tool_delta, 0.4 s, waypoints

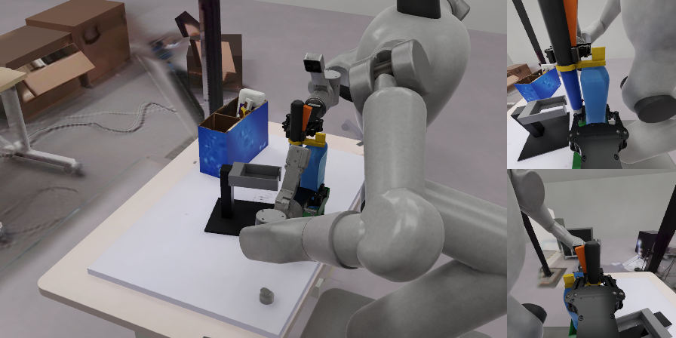R 98 619 1120, -38 -1 -92, -92 1 38, 29. L 130 740 1079, 39 18 91, 92 0 -39, 47. Camera 935, 0 54 84, 100 0 0

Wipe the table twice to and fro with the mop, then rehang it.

R501513444499500499471 L511487554500500500456
